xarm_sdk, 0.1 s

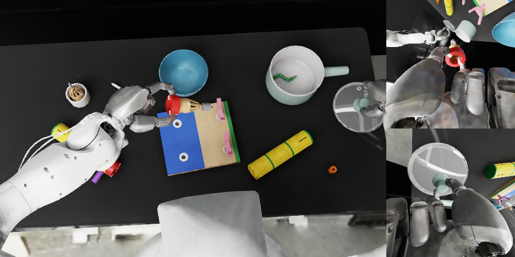R 470 -510 81, 0 0 -100, -91 42 0, 28, tips -55 -73 198, -52 -111 197, -30 -76 98, -10 -80 92, 9 -86 81. L 465 46 260, 0 -81 -59, 100 -3 5, 45, tips -49 70 195, -50 126 196, -25 80 96, -5 82 91, 13 87 82. Camera 124 27 1283, 26 -3 -96, -11 -99 0
right.set_servo_cartesian([469.6, -509.7, 80.7, 180.0, -0.1, -114.6])
right.set_gripper_position(247)
right.move_thumb(-54.8, -73.3, 197.9)
right.move_index(-51.5, -110.5, 197.1)
right.move_middle(-30.1, -76.1, 98.2)
right.move_ring(-9.9, -80.0, 91.6)
right.move_little(9.1, -86.1, 81.0)
left.set_servo_cartesian([464.5, 46.2, 260.3, 175.5, 53.6, 84.5])
left.set_gripper_position(390)
left.move_thumb(-48.8, 69.7, 195.1)
left.move_index(-49.6, 126.2, 196.0)
left.move_middle(-24.9, 79.9, 96.5)
left.move_ring(-5.0, 81.8, 91.5)
left.move_little(13.4, 87.1, 81.5)

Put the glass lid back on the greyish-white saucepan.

right.set_servo_cartesian([470.9, -510.3, 93.4, 180.3, 0.0, -114.7])
right.set_gripper_position(164)
left.set_servo_cartesian([464.6, 46.3, 260.3, 175.5, 53.6, 84.4])
left.set_gripper_position(316)
left.move_thumb(-48.7, 69.7, 195.1)
left.move_index(-49.6, 126.1, 196.0)
left.move_middle(-24.8, 79.9, 96.5)
